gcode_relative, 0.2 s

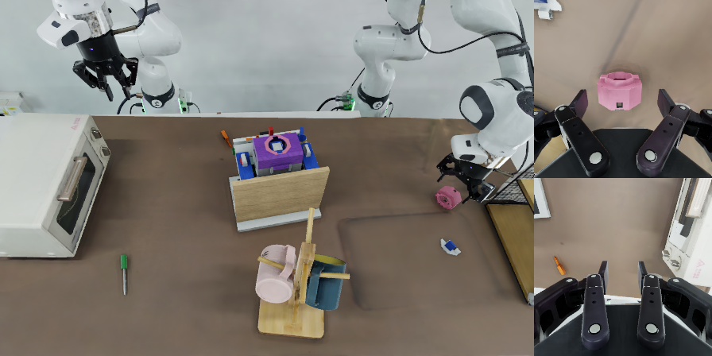R 401 -367 344, 0 0 -100, 12 -99 0, 36. L 499 535 74, -2 -3 -100, -83 -56 4, 85. Camera 1031 -35 884, -58 3 -81, 1 100 2

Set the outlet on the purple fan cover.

T1 G91 G1 X0.0 Y0.0 Z0.0 A0.0 B0.0 C0.0 S36.6
T2 G91 G1 X0.5 Y0.1 Z-8.9 A0.0 B0.0 C0.0 S84.1
